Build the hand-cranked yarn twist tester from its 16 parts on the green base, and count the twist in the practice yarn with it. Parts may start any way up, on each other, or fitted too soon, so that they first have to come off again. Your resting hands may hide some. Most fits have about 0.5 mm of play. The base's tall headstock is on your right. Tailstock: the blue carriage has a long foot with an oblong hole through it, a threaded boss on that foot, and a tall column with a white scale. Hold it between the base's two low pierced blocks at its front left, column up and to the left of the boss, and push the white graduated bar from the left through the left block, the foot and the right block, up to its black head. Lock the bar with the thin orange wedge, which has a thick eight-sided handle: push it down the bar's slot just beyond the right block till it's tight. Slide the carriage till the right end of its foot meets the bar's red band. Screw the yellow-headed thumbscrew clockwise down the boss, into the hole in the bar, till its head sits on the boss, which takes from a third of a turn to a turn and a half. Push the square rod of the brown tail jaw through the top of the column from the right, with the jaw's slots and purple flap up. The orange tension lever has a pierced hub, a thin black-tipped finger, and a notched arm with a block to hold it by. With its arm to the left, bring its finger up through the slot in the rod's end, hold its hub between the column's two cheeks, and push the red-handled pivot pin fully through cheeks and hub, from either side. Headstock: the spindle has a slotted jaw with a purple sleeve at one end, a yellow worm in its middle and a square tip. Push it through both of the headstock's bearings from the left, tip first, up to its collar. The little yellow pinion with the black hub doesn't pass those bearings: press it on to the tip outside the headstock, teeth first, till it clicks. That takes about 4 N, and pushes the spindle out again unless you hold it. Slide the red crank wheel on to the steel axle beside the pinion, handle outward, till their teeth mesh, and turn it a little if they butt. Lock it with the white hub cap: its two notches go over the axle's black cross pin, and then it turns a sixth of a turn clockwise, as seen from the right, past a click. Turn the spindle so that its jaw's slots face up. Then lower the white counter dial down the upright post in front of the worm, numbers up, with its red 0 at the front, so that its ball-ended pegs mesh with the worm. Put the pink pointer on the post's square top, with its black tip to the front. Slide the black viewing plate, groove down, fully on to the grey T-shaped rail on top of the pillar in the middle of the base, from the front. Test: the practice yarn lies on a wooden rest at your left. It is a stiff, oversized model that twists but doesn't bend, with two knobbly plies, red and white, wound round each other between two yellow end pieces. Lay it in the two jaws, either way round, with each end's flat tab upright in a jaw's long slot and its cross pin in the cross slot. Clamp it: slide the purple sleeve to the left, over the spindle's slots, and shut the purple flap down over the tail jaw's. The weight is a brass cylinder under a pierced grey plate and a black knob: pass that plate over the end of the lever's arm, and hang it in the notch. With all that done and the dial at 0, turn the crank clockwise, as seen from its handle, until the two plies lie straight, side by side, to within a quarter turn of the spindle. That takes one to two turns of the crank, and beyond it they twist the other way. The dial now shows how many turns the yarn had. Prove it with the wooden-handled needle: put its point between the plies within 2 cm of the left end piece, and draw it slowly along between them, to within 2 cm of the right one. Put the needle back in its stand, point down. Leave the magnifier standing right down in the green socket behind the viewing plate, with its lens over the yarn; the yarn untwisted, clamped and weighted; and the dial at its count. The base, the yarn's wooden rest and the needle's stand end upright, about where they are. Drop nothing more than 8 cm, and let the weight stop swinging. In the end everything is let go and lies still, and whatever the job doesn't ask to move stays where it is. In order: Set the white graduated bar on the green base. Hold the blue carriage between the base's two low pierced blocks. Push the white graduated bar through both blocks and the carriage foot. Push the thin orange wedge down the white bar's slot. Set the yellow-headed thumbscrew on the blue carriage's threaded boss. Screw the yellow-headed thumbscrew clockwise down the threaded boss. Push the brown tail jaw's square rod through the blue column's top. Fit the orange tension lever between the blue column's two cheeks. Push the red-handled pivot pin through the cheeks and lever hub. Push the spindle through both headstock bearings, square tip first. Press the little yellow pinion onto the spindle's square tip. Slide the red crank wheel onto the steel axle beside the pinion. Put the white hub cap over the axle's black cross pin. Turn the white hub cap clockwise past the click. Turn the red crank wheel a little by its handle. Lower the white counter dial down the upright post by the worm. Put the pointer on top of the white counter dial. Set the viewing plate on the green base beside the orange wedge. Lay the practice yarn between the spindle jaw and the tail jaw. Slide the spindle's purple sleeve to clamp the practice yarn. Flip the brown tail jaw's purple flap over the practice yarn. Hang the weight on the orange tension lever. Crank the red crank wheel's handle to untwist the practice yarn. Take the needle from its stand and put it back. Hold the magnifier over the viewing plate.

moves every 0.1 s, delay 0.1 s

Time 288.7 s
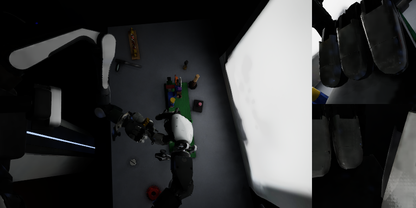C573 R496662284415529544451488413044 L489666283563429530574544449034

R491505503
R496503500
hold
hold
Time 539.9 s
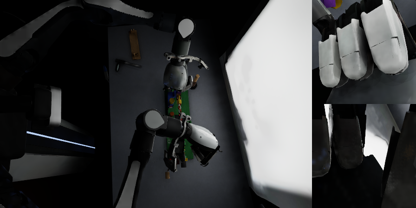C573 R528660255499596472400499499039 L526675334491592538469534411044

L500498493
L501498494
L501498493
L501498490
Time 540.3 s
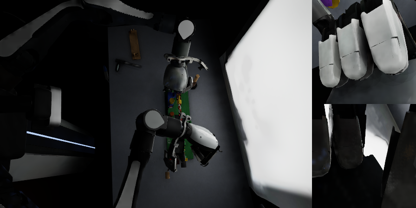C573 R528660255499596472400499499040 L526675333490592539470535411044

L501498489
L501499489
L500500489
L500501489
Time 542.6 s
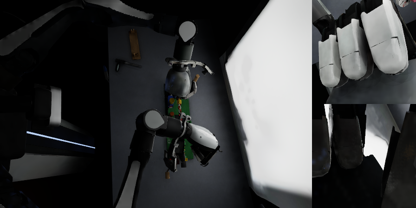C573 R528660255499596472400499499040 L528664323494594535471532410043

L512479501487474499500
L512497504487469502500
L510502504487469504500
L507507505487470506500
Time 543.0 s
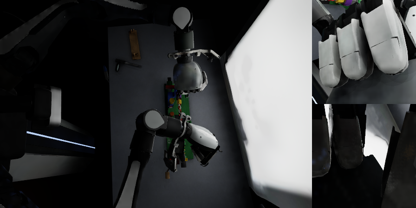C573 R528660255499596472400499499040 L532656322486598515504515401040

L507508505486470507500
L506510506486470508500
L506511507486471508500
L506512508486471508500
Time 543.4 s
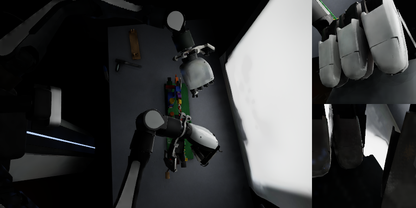C573 R528660255499596472400499499040 L534659323473595486543499410040

L505512509486470509500
L505512511486471508500
L506511513486471507500
L506511516485471508500
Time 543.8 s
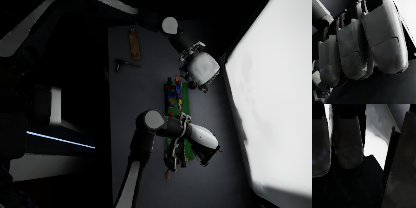C573 R528660255499596472400499499040 L536664324473585455576490436040

L506511518485471507500
L506511521485470506500
L506511523486470505500
L506511527487470504500
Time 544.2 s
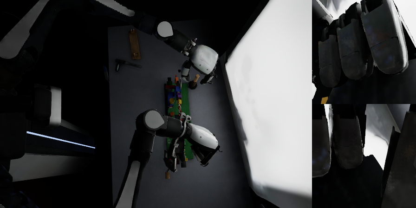C573 R528660255499596472400499499040 L539668330488569429596489474040

L505511530487469504500
L503512534487468503500
L502513538487468502500
L499516545491469500500
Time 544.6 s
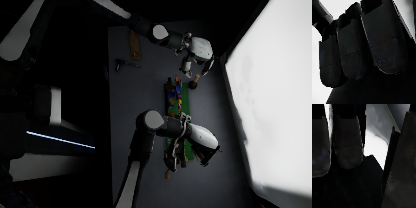C573 R528660255499596472400499499040 L541672340519552417598494518040

L496517550492468500500
L490521557495467499500
L486524561497467499500
L479537552504478504500
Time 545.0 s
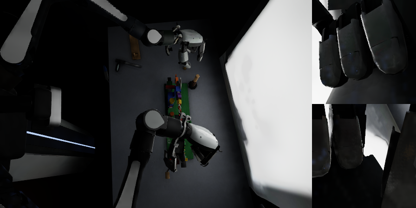C573 R528660255499596472400499499040 L539679359555541427580498560040

L474548540509489509500
L483533520506496507500
L494514505502499503500
hold
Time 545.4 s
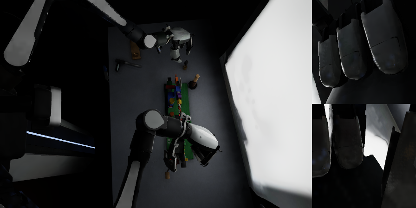C573 R528660255499596472400499499040 L531693372562551440570499572040

hold
hold
L504505498
L506511495
L505510494
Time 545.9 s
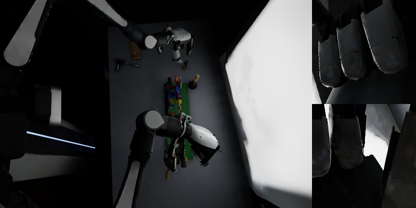C573 R528660255499596472400499499040 L532694372562551440570499572040

L504510493
L504509495
L504509496
L503508497
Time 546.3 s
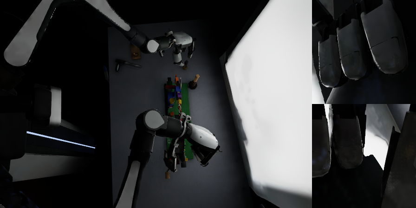C573 R528660255499596472400499499040 L534697370562551440570499572040

L502506498
L502506498
L502506498
L503506497
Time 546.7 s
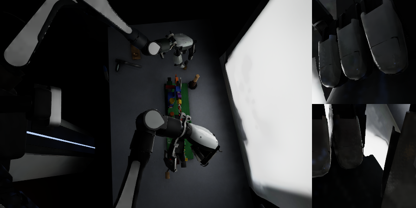C573 R528660255499596472400499499040 L535699369562551440570499572040

L502505498
L501503499
hold
hold
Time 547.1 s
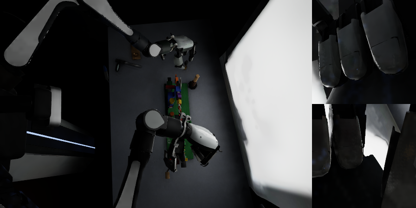C573 R528660255499596472400499499040 L536701368562551440570499571040

hold
L499500501500500500462
L499500500500500500462
L500500500500500500478
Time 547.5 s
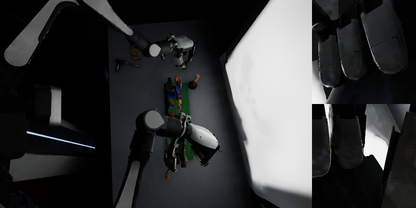C573 R528660255499596472400499499040 L536701368562551440570499571020

L500500501500500500490
L500500500500500500490
L500500500500500500490
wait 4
R487513519505496502540 L500486500
R474525537510492503540 L500472500
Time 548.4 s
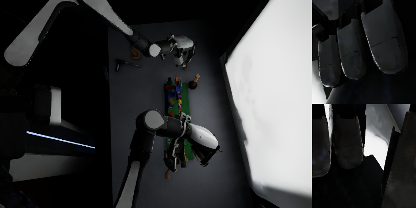C573 R527661256500597475400499499049 L535700368561552440570500571014

R465533548514487505540 L504455518
R462535552516483506529 L506446538499500498490
R463535549516483506520 L506438551500507497490
R463535547516483506512 L505434554500514498490
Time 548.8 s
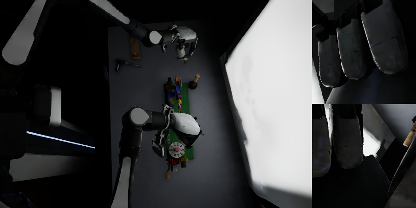C573 R516672273496600495401496483082 L536686373558551436574501568014

R463535546514485505508 L500441540500524499490
R461536546512487505506 L497448524498529498490
R473524529506492504505 L487476498499532499490
R485512512500495503500 L482498477499533500490
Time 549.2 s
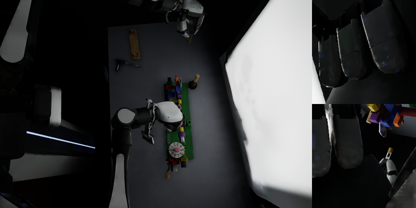C573 R504684290491599514406496466088 L535667386533554423592499539014

R496503503 L481518453494527499490
L479534443495522500490
L476546441495512502490
L476550442496506502490
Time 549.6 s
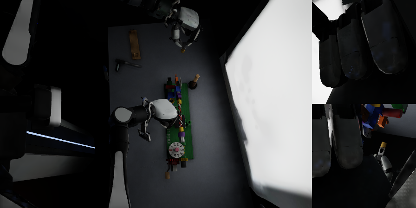C573 R501686292488598514407493463089 L529675372506555417600497506014

L480540448494501502490
L486528453494500502490
L493512470495501501490
L498502487496500501490
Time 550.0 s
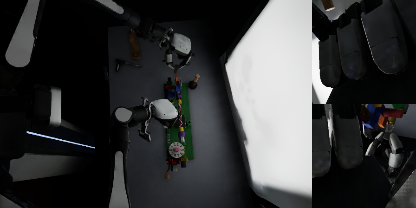C573 R501686292488598513407494463089 L522690355502553415600500502014

L501498500
L502498502
L502498501
L502497501
